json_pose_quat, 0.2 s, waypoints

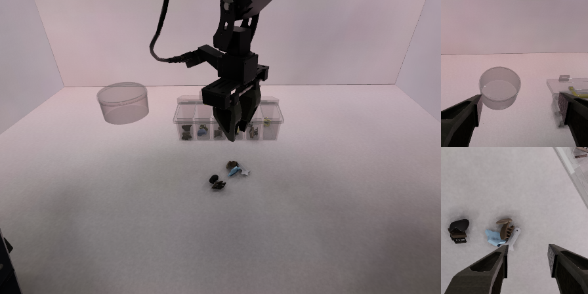R 315 -17 82, -1 -1 -100, 83 -55 0, 34. L 270 268 335, 90 -12 -42, -9 -99 10, 69. Camera -101 11 337, 81 1 -59, 1 -100 -1
{"right": {"position": [0.315, -0.017, 0.082], "rotation": [0.003, 0.881, 0.474, -0.005], "gripper": 0.034}, "left": {"position": [0.270, 0.268, 0.335], "rotation": [0.064, 0.843, -0.012, 0.534], "gripper": 0.069}}

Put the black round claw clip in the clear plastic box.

{"right": {"position": [0.279, -0.001, 0.086], "rotation": [0.004, 0.915, 0.404, -0.001]}, "left": {"rotation": [0.064, 0.843, -0.013, 0.534]}}
